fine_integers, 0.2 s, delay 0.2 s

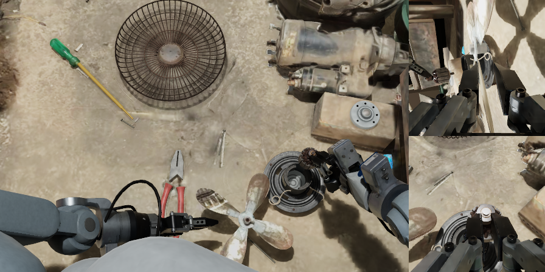R 454 -69 169, 36 60 -71, 86 -50 0, 10. L 245 73 116, 46 -79 -40, -20 35 -92, 16. Camera 87 23 1203, 29 12 -95, 39 -92 0
45407,-6851,16867,-22583,-13010,-9261,994,24487,7341,11570,-6278,23346,-15256,1620

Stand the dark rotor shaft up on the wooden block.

47804,-6908,16957,-23560,-11651,-9740,0,28864,11787,12559,-7748,22347,-14561,0
